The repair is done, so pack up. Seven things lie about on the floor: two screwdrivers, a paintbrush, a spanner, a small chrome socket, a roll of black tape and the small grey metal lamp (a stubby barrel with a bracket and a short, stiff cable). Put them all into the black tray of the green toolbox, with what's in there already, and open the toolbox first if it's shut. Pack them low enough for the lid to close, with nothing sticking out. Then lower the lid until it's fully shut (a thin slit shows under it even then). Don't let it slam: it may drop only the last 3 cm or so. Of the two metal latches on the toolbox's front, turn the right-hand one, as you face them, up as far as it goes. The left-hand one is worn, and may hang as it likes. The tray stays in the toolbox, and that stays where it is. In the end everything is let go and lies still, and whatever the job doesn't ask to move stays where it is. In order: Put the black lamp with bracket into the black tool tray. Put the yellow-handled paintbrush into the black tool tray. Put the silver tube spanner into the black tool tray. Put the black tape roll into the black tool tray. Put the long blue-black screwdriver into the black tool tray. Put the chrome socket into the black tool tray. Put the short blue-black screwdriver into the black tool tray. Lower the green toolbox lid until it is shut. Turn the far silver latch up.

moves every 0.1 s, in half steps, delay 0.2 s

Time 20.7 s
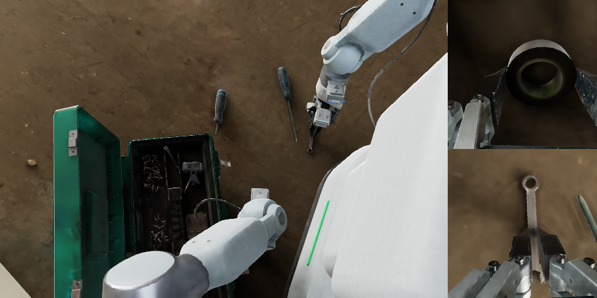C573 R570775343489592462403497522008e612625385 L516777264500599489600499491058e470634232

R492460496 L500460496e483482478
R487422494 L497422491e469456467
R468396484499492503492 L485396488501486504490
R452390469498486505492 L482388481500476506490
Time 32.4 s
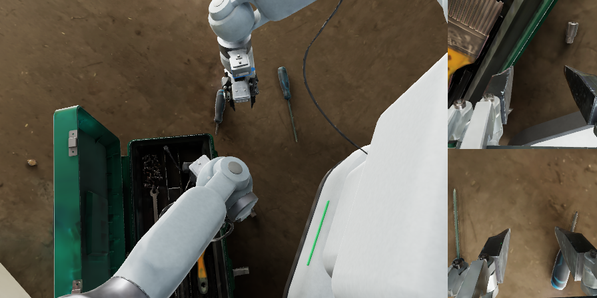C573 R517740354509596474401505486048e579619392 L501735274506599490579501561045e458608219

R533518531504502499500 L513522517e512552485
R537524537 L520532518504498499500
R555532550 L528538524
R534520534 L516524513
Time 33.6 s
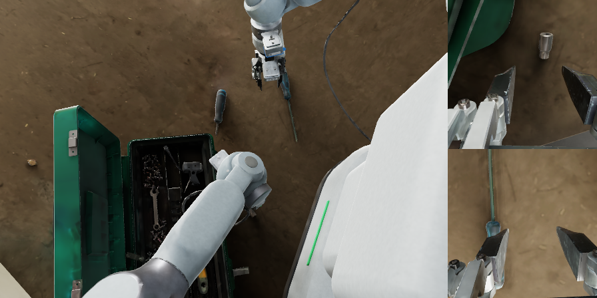C573 R538754376510597476401506486049e589618393 L510754283508599492581499559044e466630224

R522516524 L505522507
R522516520 L504522511
R525516521 L508522510e519530493
R520514518 L506518504e519530487
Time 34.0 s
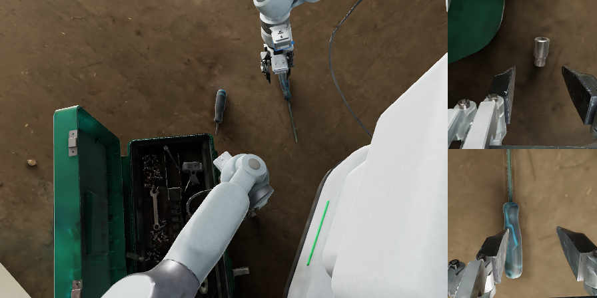C573 R544757383511597477401508486049e590618392 L512760284509599493580497560044e470636223

R516510515 L506514504
R513508512 L500512504
R512508508 L500510506
R510508509 L503508508
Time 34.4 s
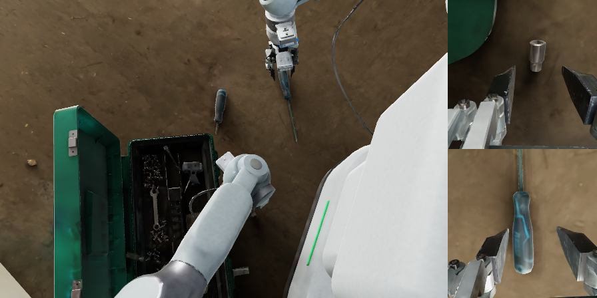C573 R547760386512597477401509486049e591619392 L513763285508599492580498560044e472640223

R511506507 L504508505502502499500e512516491
R509506507 L504508505e512518487
R506504504 L503506501
R503504501
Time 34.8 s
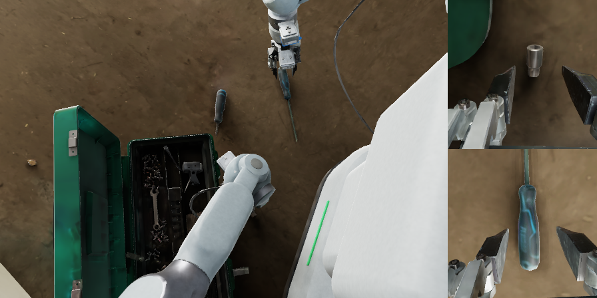C573 R549761388512597477401509486049e591619392 L514765285509599493581497559044e473642222

hold
R500502496
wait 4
R502518506 L502514493500502500500
R504536516502502499500 L505530485499506498500
R509554512 L507544485
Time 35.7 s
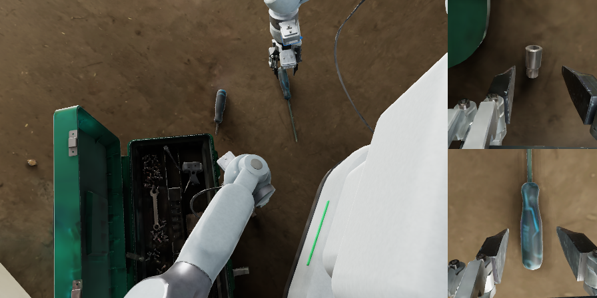C573 R549762389511597477401508486049e590621391 L513766286508599494581497559044e475644222

R508560505 L505550492
R508546499 L504538499e522526501
R506526504 L503526497e518522496
R505510507500502500460 L503510501500498500460
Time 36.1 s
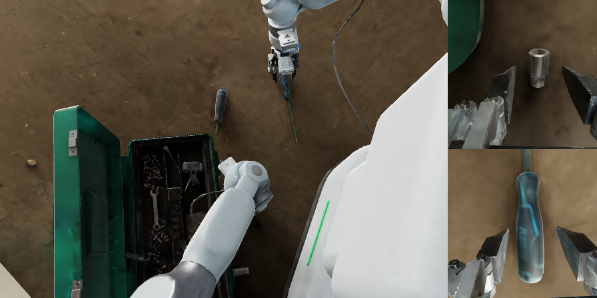C573 R550773389512597477401509487049e586626389 L514775284509599493582497557044e477647222

R501504504500500500460 L501502502500498500460
R501500502500500500461 L501500504500500500467
R498500501500500500472 L501500502500500500482
R498500501500500500472 L503500501500500500482
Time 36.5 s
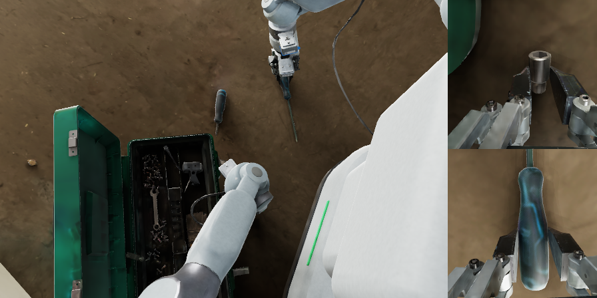C573 R551774389512597477401509487029e586628389 L514776284509599493582497557019e478648221

R498500501500500500472 L503500501500500500482
R492460496 L499460496
R486420492 L494420489
R467392487500500506490 L480392480501510504490
R452386473497500510490 L476386470498518507490
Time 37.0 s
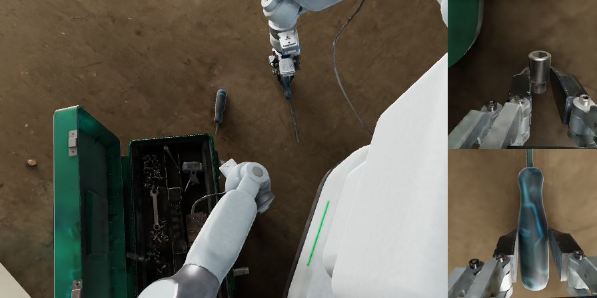C573 R551767389513597477401510487029e588624390 L514769282509599491582498557019e476646220

R463430475496500508490 L489430481497514503490e477468479
R479474491 L499474498e494494489
hold
R501498504
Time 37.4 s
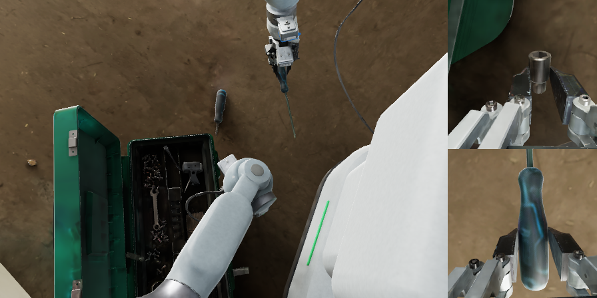C573 R545753385509597476401506487029e594615393 L510755278505599489586501551019e470639215

R500498504
R501498504
R501498504
hold
hold
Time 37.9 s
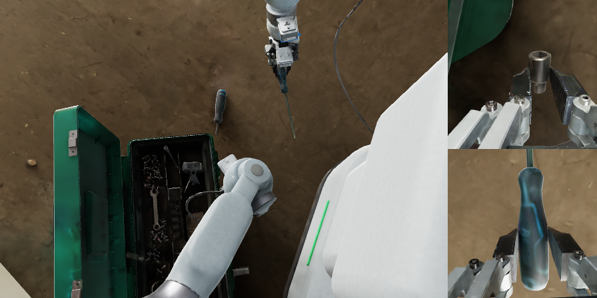C573 R545753385509597476401506487029e594614393 L510755278505599489586501551019e471639215

hold
R485490476497500510490 L495488493501504502490
R470482449496502518490 L491478486499508503490
R476484453497500514490 L491480488499508503490
R473484450495498510490 L492482490499506503490e483472513
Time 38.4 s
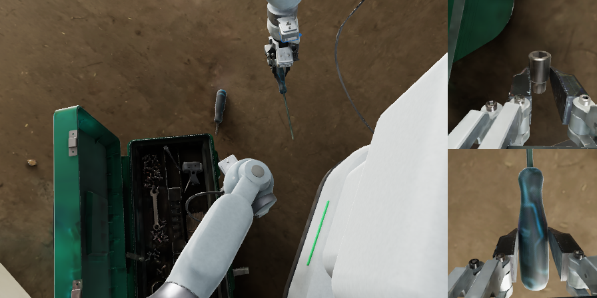C573 R543752383504597476401501488029e595613393 L510753277505599489587501549019e470638214

R462480450498500511490 L493482488497506503490e480468516
R454478440497500514490 L490480491497508503490
R471484455497498510490 L495486493499506503490
R468484461 L493482488499508503490
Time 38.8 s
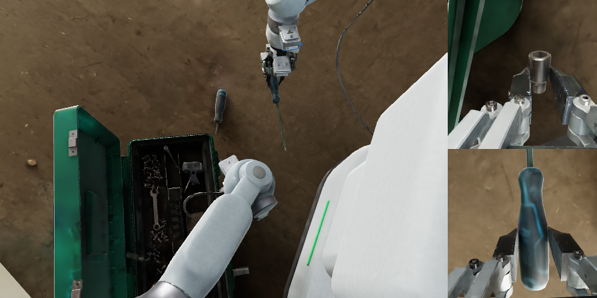C573 R535748371494596473401491489029e598611393 L508749275502599487590504544019e467633215

R459482458500500504490 L489478481497510503490e482464509
R440478441498500507490 L484474480497510503490e477454513
R458484456 L490480489499508503490
R459482458e490522495 L493480488499508503490
